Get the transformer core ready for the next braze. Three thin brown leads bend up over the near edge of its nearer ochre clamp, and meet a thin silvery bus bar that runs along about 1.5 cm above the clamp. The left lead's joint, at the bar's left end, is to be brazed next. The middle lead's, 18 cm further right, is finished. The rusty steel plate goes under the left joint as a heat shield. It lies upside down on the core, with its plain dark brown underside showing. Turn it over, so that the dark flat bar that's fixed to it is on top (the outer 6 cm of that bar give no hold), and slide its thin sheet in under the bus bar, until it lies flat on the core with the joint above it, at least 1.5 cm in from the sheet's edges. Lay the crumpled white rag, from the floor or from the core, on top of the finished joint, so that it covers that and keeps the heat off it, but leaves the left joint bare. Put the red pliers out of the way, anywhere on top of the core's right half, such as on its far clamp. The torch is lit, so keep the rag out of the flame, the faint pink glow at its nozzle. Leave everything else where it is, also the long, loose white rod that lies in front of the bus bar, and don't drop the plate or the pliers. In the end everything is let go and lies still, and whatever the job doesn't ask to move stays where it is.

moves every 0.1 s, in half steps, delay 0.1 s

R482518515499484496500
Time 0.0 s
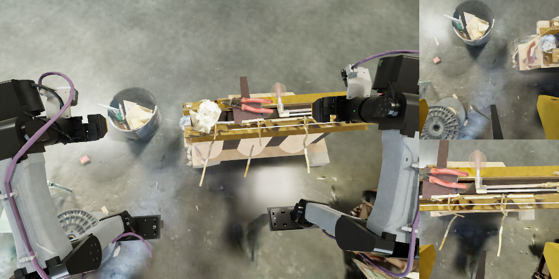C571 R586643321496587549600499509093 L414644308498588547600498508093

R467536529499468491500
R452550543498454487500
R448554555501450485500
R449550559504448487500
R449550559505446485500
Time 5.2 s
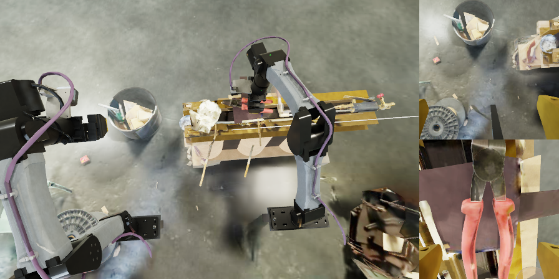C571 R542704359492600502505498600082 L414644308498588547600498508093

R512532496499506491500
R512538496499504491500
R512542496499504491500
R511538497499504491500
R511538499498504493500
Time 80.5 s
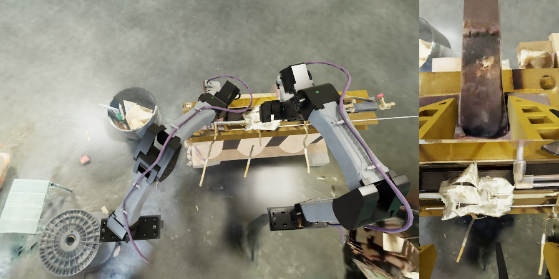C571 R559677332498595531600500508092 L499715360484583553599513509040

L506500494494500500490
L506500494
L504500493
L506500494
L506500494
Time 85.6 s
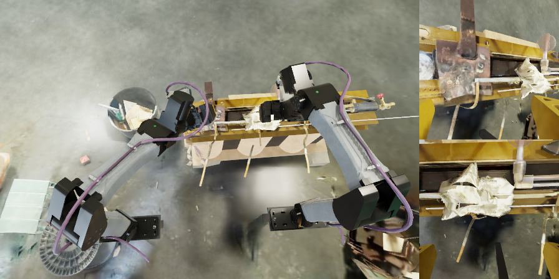C571 R559677332498595531600500508092 L492681334540572557585447506082

hold
hold
hold
hold
hold
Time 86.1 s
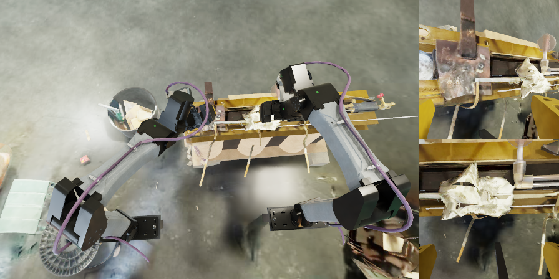C571 R559677332498595531600500508092 L492681334540572557585447506082

hold
hold
hold
hold
hold
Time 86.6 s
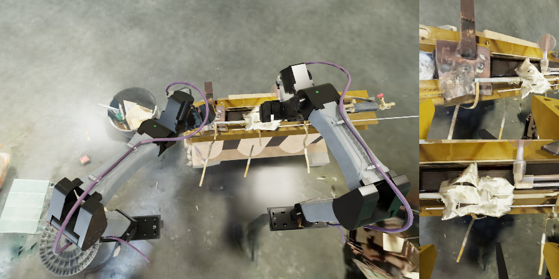C571 R559677332498595531600500508092 L492681334540572557585447506082

done
